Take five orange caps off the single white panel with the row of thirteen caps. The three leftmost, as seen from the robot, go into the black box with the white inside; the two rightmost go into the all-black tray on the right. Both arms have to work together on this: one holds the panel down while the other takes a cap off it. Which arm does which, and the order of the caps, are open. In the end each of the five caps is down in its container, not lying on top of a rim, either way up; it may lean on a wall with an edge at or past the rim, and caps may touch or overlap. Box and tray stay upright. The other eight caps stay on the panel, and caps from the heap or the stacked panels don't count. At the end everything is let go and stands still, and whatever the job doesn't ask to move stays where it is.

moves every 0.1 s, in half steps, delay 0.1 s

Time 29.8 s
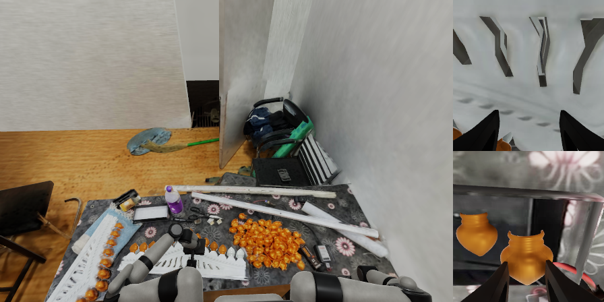C547 R637791304500600500400500504029e619667274 L464791343501600500400501504048e416710282

R501532496 L497488500
R502528494 L497486500
R501526496 L500484500500494500500
R502528497 L500480503502486501500
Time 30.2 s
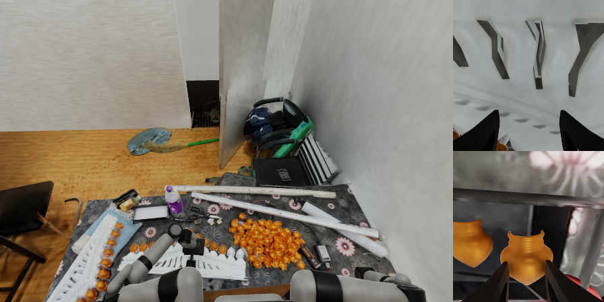C547 R637797304500600500400500503029e619671276 L463790342501600499400501501048e415709282

R502518497498500499520 L495472504502474501500
R501508496498500499520 L492468501500466500500
R502500497498502499513 L490476500502480501500
R504490498 L486480499502484501500
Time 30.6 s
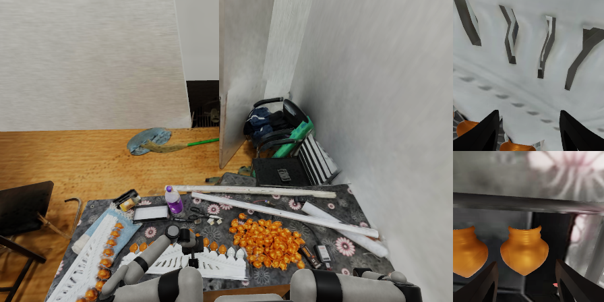C547 R636799304499600500400499503047e619673278 L461787343501600500402501483048e413704280

R504482498 L483476502500478500500
R503476500 L481478498498476499500
R496474499 L482480501500478500500
R489474501 L484480505501478498500
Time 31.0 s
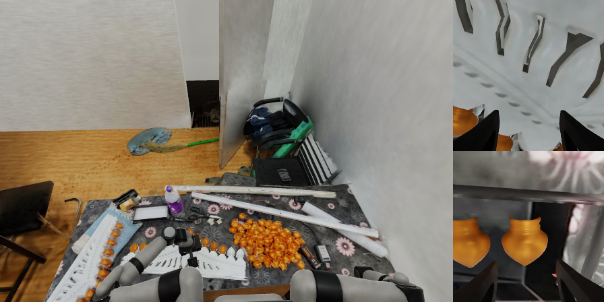C547 R636796305500600501400500503047e619671277 L457784342500600499405500467048e411698278

R486474499 L484480505501478498500
R491480495 L489482501501484498500
R487484497 L494486501501490498500
R480488500 L498488503501492498500
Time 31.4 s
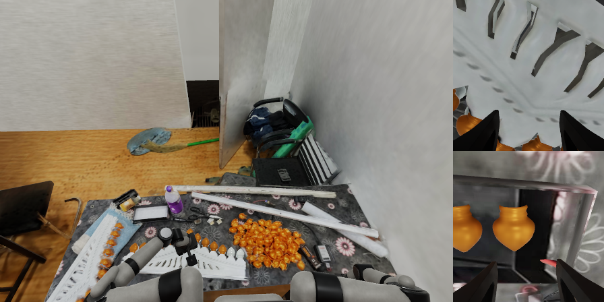C547 R633792306500600501400500503047e619667274 L453782343500600499411499454048e410693276

R472488501 L498488503501490498500
R474488500 L496488502501490498500
R476486499 L496488502501490498500
R476486499 L496488502500490497500
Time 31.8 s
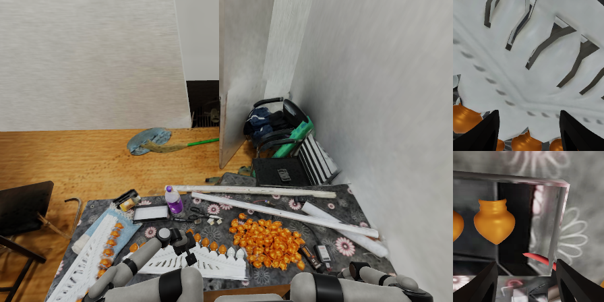C547 R628790308500600501400500503047e618666273 L451782343499600500415499448048e410691275

R476488499 L499488502500490497500
R487492497 L500490503501494498500
R485494496 L499490502501494498500
R478494498 L500488503501492498500
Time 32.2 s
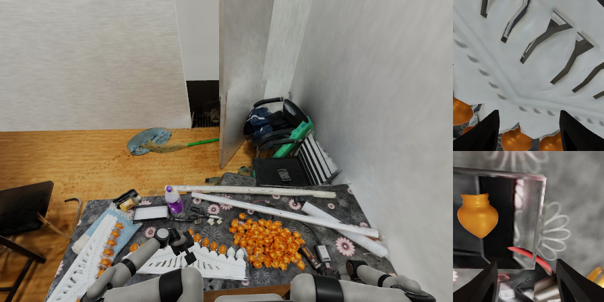C547 R624789309500600501400500503047e618664272 L449781343499600499418499442048e410689275

R470492500 L496490502501490498500
R472492501 L498490503501490498500
R473492499 L497490500500490497500
R473492499 L499488502500490497500
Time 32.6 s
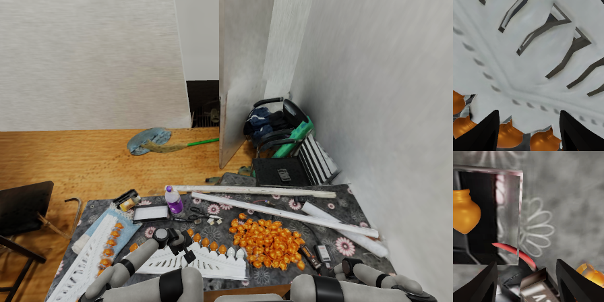C547 R618787310500600501400500503047e618663271 L447781343499600500423499436048e410687274

R473492499 L496488502501490498500
R484494498 L499488504501494498500
R482496497 L502490501501494498500
R478496496 L499490502501490498500
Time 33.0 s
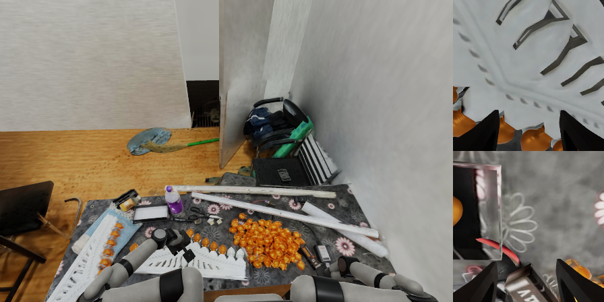C547 R614786311500600502400500503047e618663271 L445780343499600499427499431048e409686274

R468494498 L496490502501490498500
R470494500 L496488505501490498500
R470496502 L498488503502490497500
R469496501 L495488504502490497500
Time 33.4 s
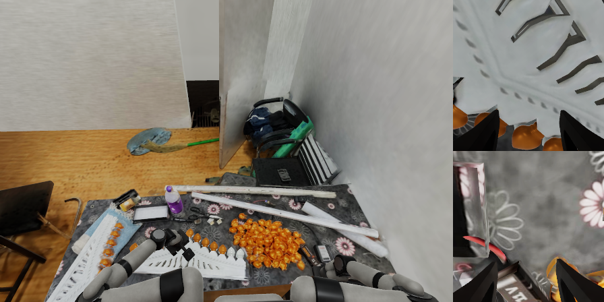C547 R609785312500600501400500504047e618662270 L443780344499600500433499426048e409684274

R467496500 L496490502500490497500
R478496498 L500490503501494498500
R478498498 L500490503501494498500
R474496500 L495490504500490500500
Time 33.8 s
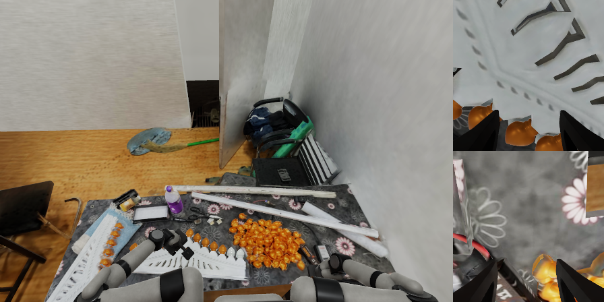C547 R604785313500600501400500504047e618663271 L441779343500600500438500422048e409683273

R463496502 L494490505501488498500
R466496502 L495490504501490498500
R469496501 L496490502501490498500
R468496503 L495490504501488498500
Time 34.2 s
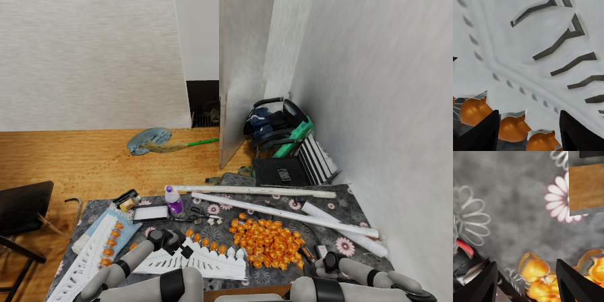C547 R599784314500600501400500504047e618663272 L439779344500600500444500417048e409681273

R468496503 L495490504501488498500
R479498501 L499490504501494498500
R479498501 L499490504501494498500
R475496503 L496492505501490498500
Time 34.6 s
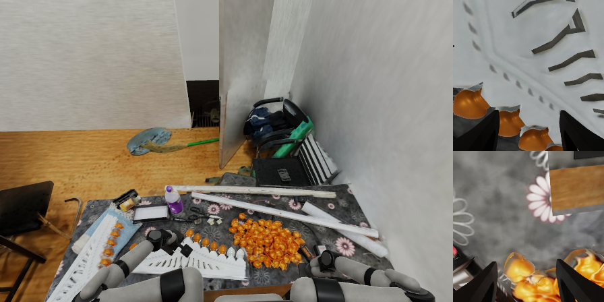C547 R594784314500600500400500504047e617663273 L438779344500600500449500414048e409680273

R465496506 L492492504501488498500
R467496507 L492492504501490498500
R468496506 L492490504501490498500
R466496504 L491490505501488498500
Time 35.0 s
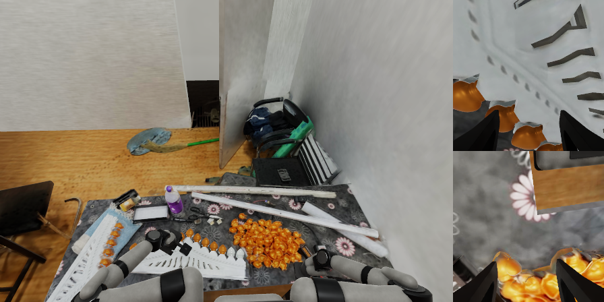C547 R588784315500600500400500504047e617664274 L436779344500600500456500410048e410679272

R468496506 L491490505501488498500
R479496504 L495492504501492498500
R479496504 L498492503501492498500
R475496506 L495492504501490498500
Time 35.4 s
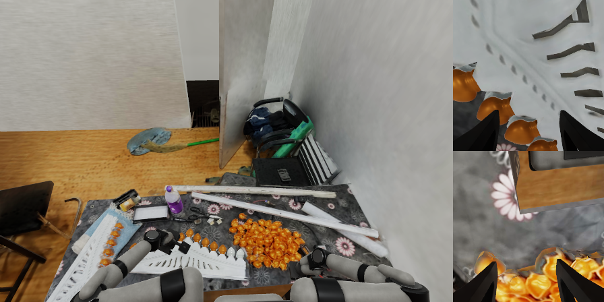C547 R583784316500600499400500504047e617665276 L434778344500600500462500407048e410678272

R465494509 L492490504501490498500
R465494509 L491490505500490500500
R468496508 L492492504500488500500
R468496506 L494492505501488498500
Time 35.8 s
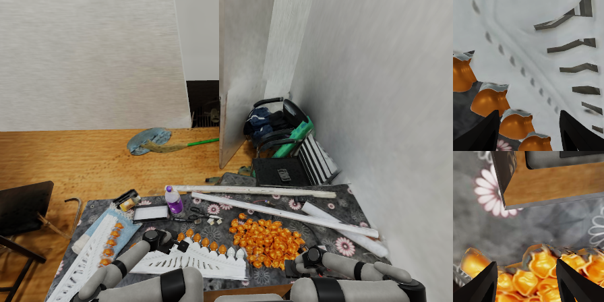C547 R578783317500600500400500504047e617666278 L431778344500600500469500405048e410678272

R468496506 L493492502501488498500
R478498503 L496492505501492498500
R478498503 L495492504501494498500
R475498503 L495492504501490498500
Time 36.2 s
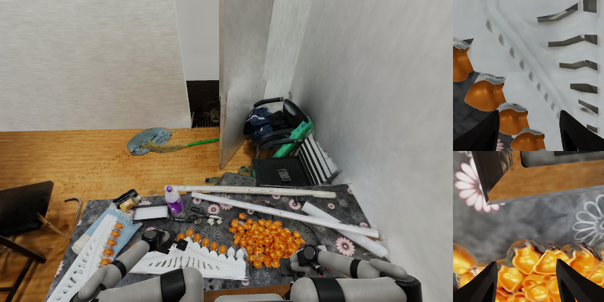C547 R573783319500600500400500504047e617668281 L430778344500600499475499403048e410677272

R466496502 L492492504501488498500
R466498502 L492492507501488498500
R467500500 L491492505501488498500
R468498503 L494490505501490498500
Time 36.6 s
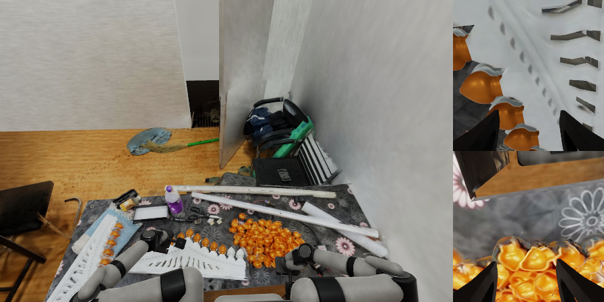C547 R568782320500600500400500504047e616669283 L427778344500600499483499401048e410677272

R466498502 L494492505501490498500
R478500498 L496492505503492500500
R477500497 L496492505503492500500
R474500500 L496492505501490498500
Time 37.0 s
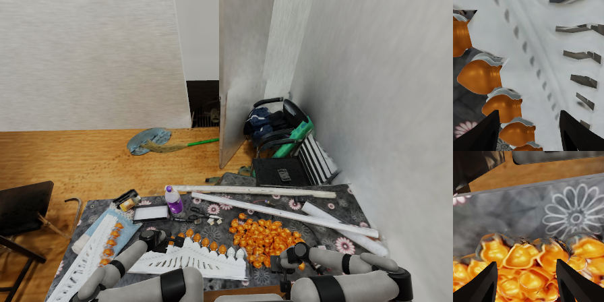C547 R563782322500600500400500504047e616671286 L425778344500600500490500401048e410677272

R466498502 L495492506501490498500
R466498499 L492492507501488498500
R466498499 L494492505501488498500
R467500500 L494490505501488498500
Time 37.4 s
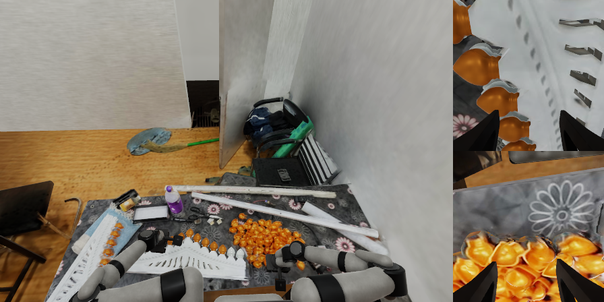C547 R557782323500600501400500504047e615673289 L423778344500600499497499400048e410676272

R467500500 L494492505501488498500
R478500498 L498492506503494500500
R477498497 L498492506501494498500
R476498499 L498494506501490498500
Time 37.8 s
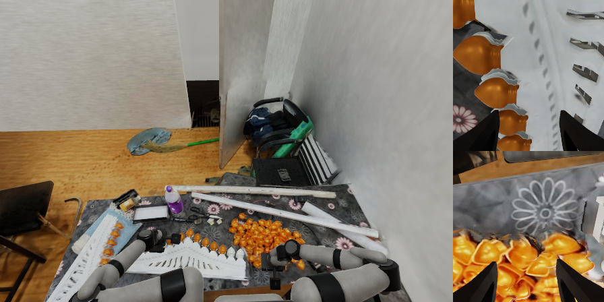C547 R552782324500600501400500504047e614675293 L421778344499600499504499400048e410676272

R467500500 L494492505501488498500
R467500500 L495492506502490497500
R467500500 L494492508501490498500
R469500501 L494494505501488498500
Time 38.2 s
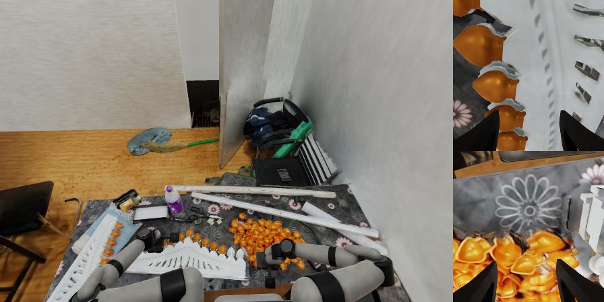C547 R547782325500600501400500504047e612677296 L419778345500600499511499401048e410676272

R470500500 L496492505501488498500
R482500497 L499492507503492500500
R483502499 L499492507503494500500
R479502501 L498494506502492497500
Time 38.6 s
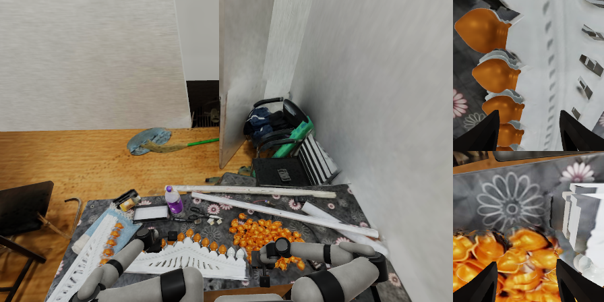C547 R542781326500600501400500503047e611680299 L417778345499600499518499402048e410676272

R470502502 L495494506502488497500
R473504502 L494494508501488498500
R475504503 L497494508501490498500
R475502503 L497492508501488498500
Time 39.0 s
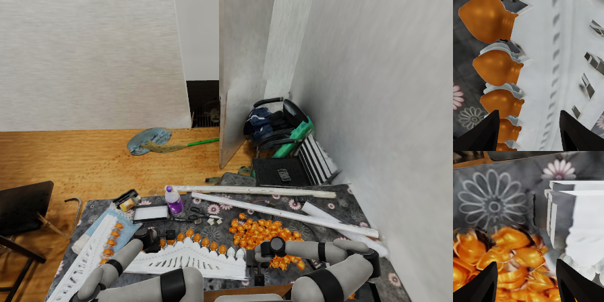C547 R535781327499600501400499503047e608683303 L415778345499600499525499403048e410677272

R475502503 L494490508501488498500
R486504499 L498492509502494497500
R486504499 L498492509504494498500
R483504502 L498492509503490500500
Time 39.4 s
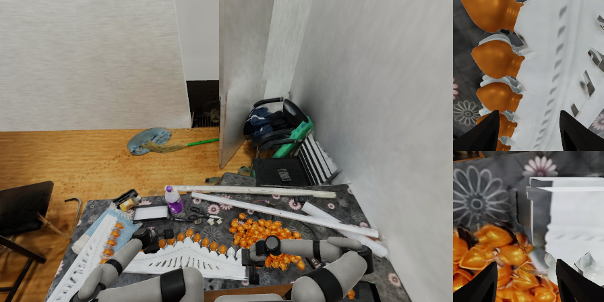C547 R531781328499600501400499503047e606685306 L413779344500600498532499405048e410677272

R474502505 L494492508501488498500
R473502502 L495492509502488497500
R473504502 L494492508501488498500
R473504502 L494492511503490500500
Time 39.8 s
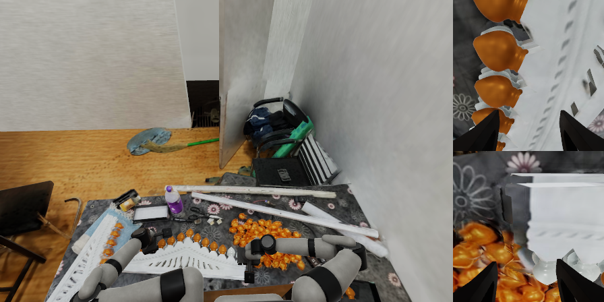C547 R525781329499600501400499503047e603688309 L411779344500600498539498408048e410677272

R475504503 L497492510504490498500
R486504499 L500490510504494498500
R484504501 L497490510503492500500
R480504503 L494490511503490500500
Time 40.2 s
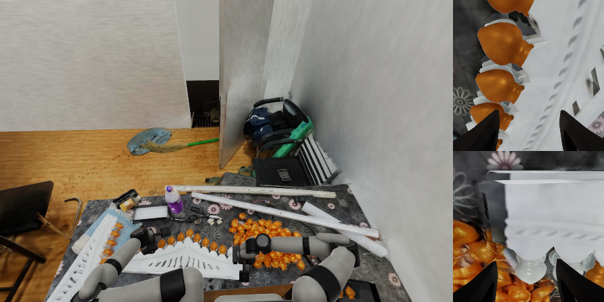C547 R520781330499600501400499503047e600691312 L409779344500600498545498411048e410678273

R475502503 L495490514504490498500
R473504502 L495490514504490498500
R475506503 L493490512503488500500
R475504503 L493490512503488500500
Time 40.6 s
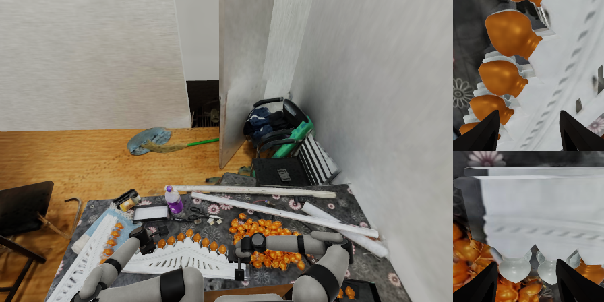C547 R516781332499600501400499503047e597693314 L407780344500600498551499414048e410678273

R474502500 L496490515504490498500
R486504499 L500490513504494498500
R484504501 L499490512504492498500
R482506504 L496490512501490498500
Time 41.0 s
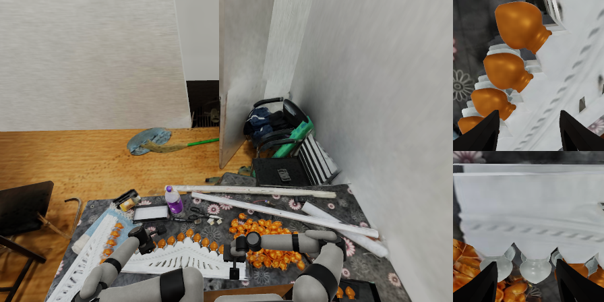C547 R510781333499600501400499503047e593696317 L405780344500600498557499418048e410679273

R474504505 L493490512503490500500
R472504501 L496490512504490498500
R473504502 L495492509502488497500
R473504502 L490490513503488500500
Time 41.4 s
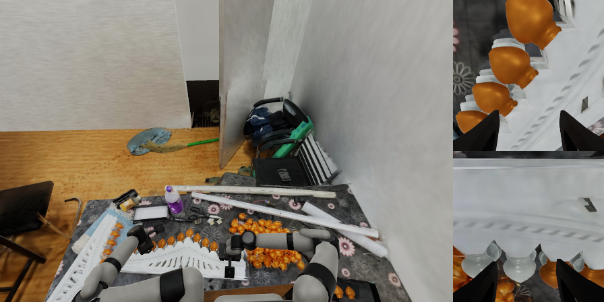C547 R505782334499600501400499503047e589698319 L403780344500600498563498423048e410680274

R475504503 L495490514503490500500
R486502499 L500490513504494498500
R486504499 L499490512504492498500
R480504503 L496490512504490498500
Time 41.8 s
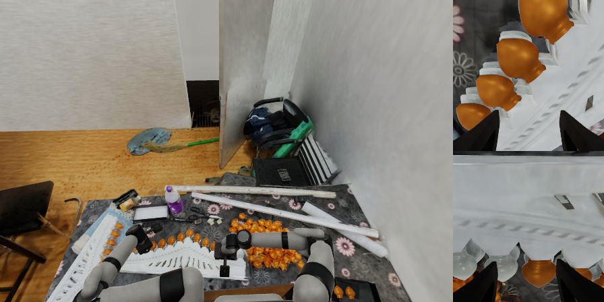C547 R500782335499600501400499503047e585700321 L401780344500600498568498427048e410681274

R473504502 L493492512503490500500
R473504502 L495492514503490500500
R473506502 L495492514504488498500
R473504502 L495492514504488498500
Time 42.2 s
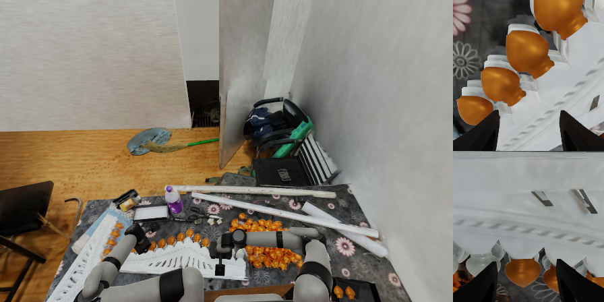C547 R494782337499600501400499503047e581703322 L399781344500600498574499432048e410682275

R473502502 L493490512503490500500
R484504501 L500490513504494498500e504494508
R484504501 L500490513504494498500
R482506501 L497490513504490498500
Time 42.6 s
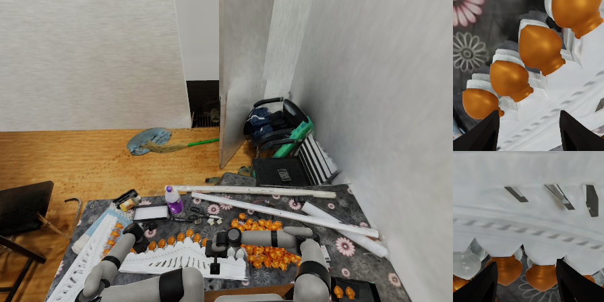C547 R489783338499600501400499503047e576704323 L396780345499600498578499438048e410683276

R473504502 L499494514504490498500
R473504502e470498510 L495492514503490500500
R474506500e468496508 L495492514503488500500
R474504505 L496492512504488498500
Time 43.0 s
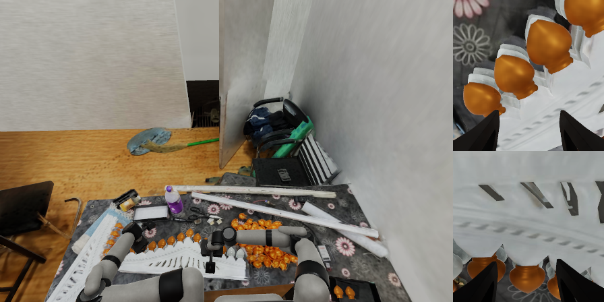C547 R484783339499600500400499504047e571706325 L394781345499600498583499444048e410684276

R473504502 L495492514504490498500
R484504501 L497492510503494500500
R484506498 L500494510501492498500
R480508503 L499494512502490497500
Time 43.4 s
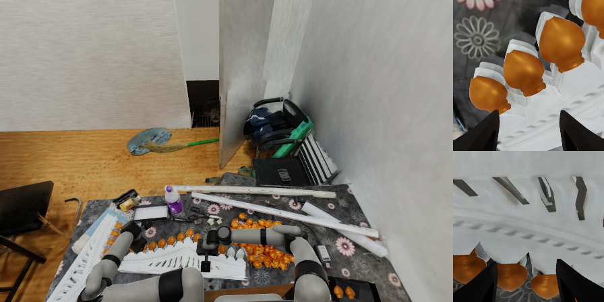C547 R479783340499600501400499504047e566706326 L392781345499600498586500449048e410685277

R473506502 L496494512504490498500
R473506502e468496506 L494494511504490498500
R473506502e466494504 L495496509502488497500
R475506503 L495496509501488498500
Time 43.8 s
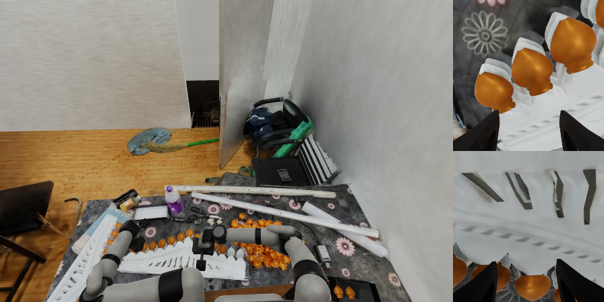C547 R474784342500600500400500505047e561707326 L390781346500600499590500456048e411686278

R474504500 L497496510503490500500
R483504499 L503496512504494498500
R487510497 L497496510504490498500
R487512500 L491500508501486498500
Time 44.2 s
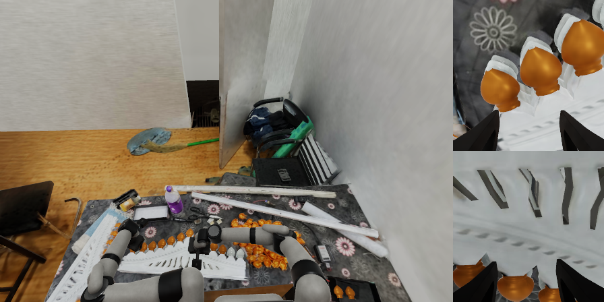C547 R469785342500600500400500505047e556707326 L389781346499600499593500462048e411688279

R486512502 L491500508501484498500
R484508501 L495500509502488497500
R486508502 L497498510504488498500
R489508501 L497498508501490498500
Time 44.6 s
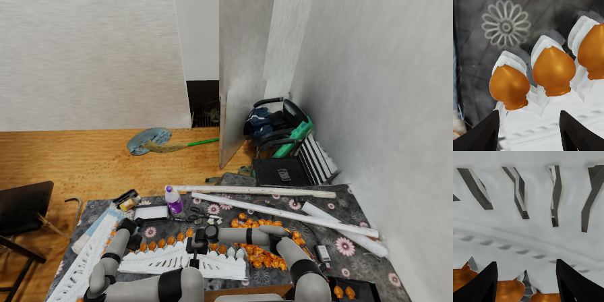C547 R467787343500600500400500505047e552708326 L386782346499600499596500472048e411690280

R494508498 L498500509501490498500
R500510497e494494501 L497500510501490498500
R501510498e494494501 L496498512504490498500
R504510498 L499498512504492498500
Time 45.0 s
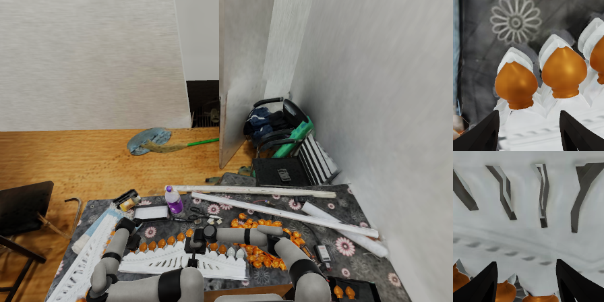C547 R465788343499600500400499505047e551708326 L384784346500600498598500479048e412692281

R504508498 L497496510503490500500
R504510498 L498500509501490498500
R504512498 L500500510502490497500
R504512495 L499498512504492498500
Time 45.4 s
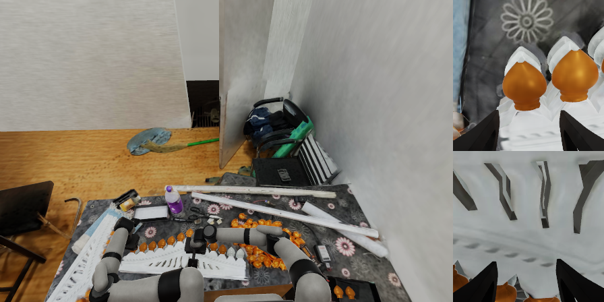C547 R465789344499600500400499506047e550708326 L382785346500600498599500486048e412694282

R504512495 L499498512504492498500
R504512495 L501502508501490498500
R504512495 L504506508501490498500
R504512495 L504504511504492498500
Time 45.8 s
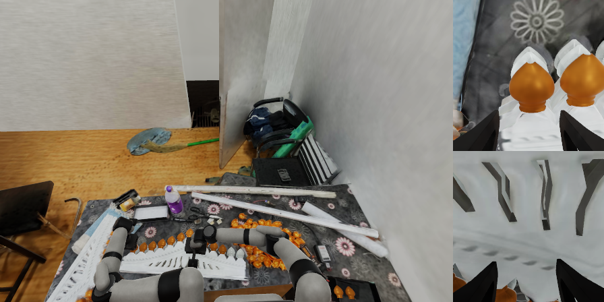C547 R465790344499600500400499505047e550709326 L381786346499600498600500493048e413696284

R504510495 L504500511504494498500
R504508495 L504498508
R505508496 L505496509
R505508496 L505492509
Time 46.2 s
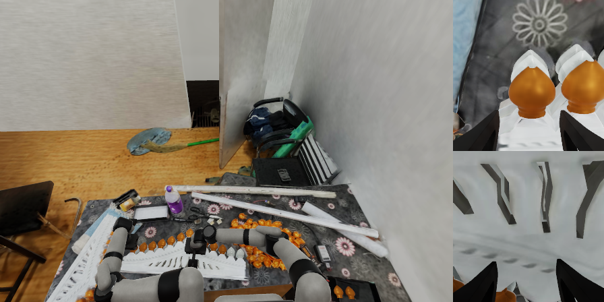C547 R465791344499600500400499505047e549709325 L381787347500600499600500496048e413697284

R504506495 L504492508
R505506496 L504492508
R505506496 L502494507
R505506496 L501496506
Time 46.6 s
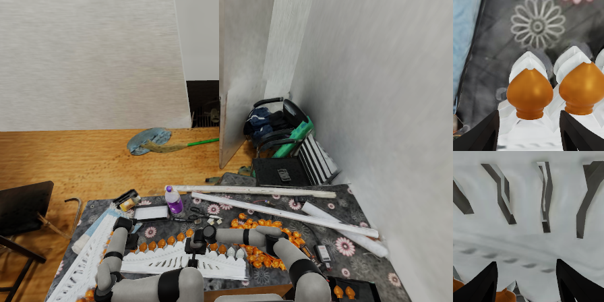C547 R465791344499600500400499505047e549709325 L381787347500600499600500496048e413698284

R505506496 L501496506
R504506495
R504506495
R504506495
R505506496
R505506496
R504506495
R504506495
R504506495 L502508501
R505506496 L502514504
R505506496 L503524502
R504506495 L500528500
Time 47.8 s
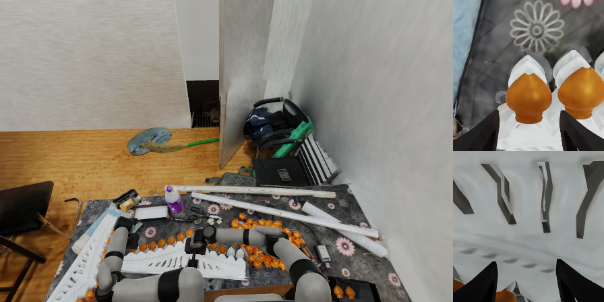C547 R465791344499600500400499505047e549709325 L381788348500600499600500496048e414698285

R504506495 L500522500500500500494
R505506496 L500516497500500500494
R505506496 L501510496500500500488
R504506495 L499508494500500500488
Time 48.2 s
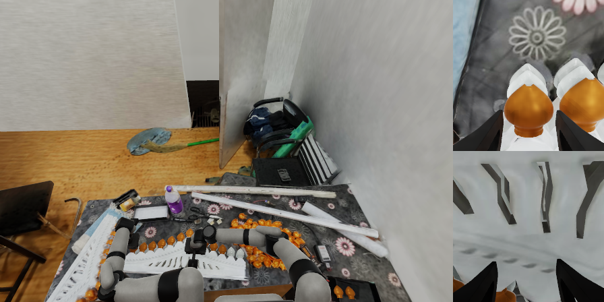C547 R465791344499600500400499505047e549709325 L381790349500600500600500496040e414700286

R504506495 L501506496500500500488
R504506495 L500506497500500500488
R504506495 L501500496498500499488
R505506496 L501494496498500499488
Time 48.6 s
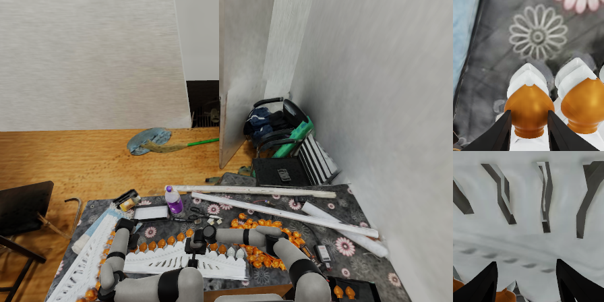C547 R465791344499600500400499505047e549709325 L381791349500600500600500497029e414700285

R505506496 L500482497500500500494
R505506496 L500472497500500500494
R504506498 L503478500498500499494
R504506498 L501480511506498502504
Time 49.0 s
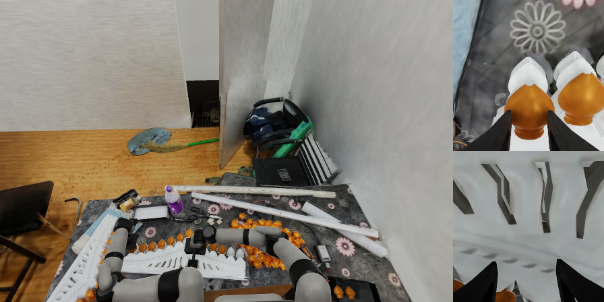C547 R464791343499600500400499504047e549709325 L381788348500600500600500497029e413699284

R504506498 L501480516512494504500
R504506498 L497488508509496505500
R506506499 L495498506506494505500
R506506499 L499500517510494503500
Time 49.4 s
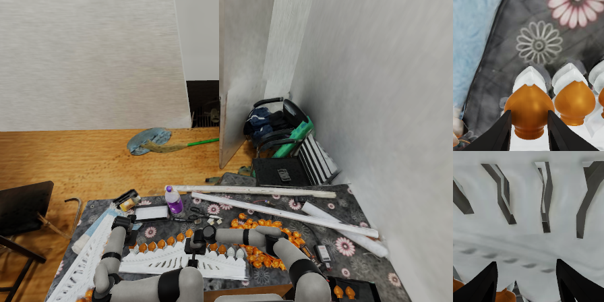C547 R464791343499600500400499504047e549709325 L381783351498600507600502500029e412697283

R506506499 L502496527513494503500
R504506498 L502496527514494505500
R504506498 L502500517510494503500
R504506498 L507504518509496502500
